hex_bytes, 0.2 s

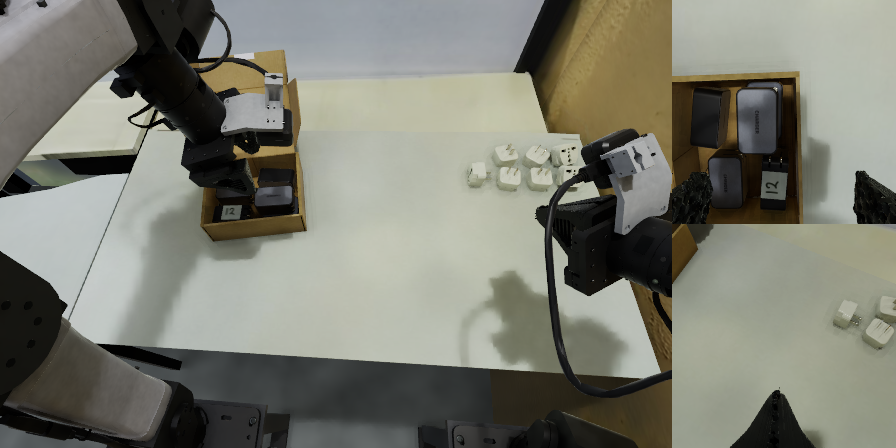R 216 355 193, -34 63 69, 90 3 42, 0. L -140 390 301, 28 96 3, 5 1 -100, 70. Camera 567, -4 88 47, 100 5 0

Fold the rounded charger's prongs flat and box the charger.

8037FF7FB800800800FFF80A7F97FB800800800416
